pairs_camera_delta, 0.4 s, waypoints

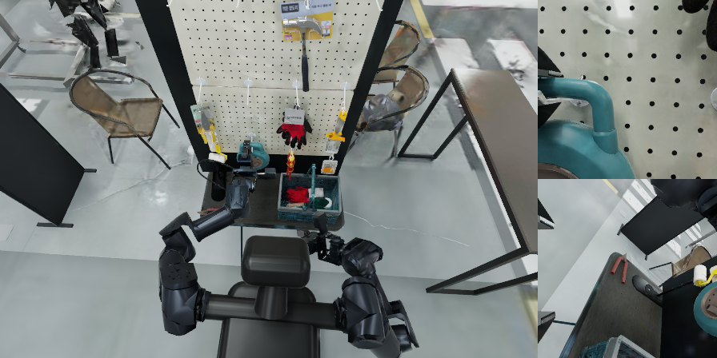R 93 234 1146, -70 -9 71, 70 -26 66, 75. L -93 -148 1236, 5 -85 53, 4 53 85, 19. Camera 1374, 0 -53 -85

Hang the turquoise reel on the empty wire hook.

R: rotation rx=-0.1 ry=+0.1 rz=-0.1 grip=+1 | L: position x=+0 y=+4 z=-2 rotation rx=+0.1 ry=+0.0 rz=+0.0 grip=+14
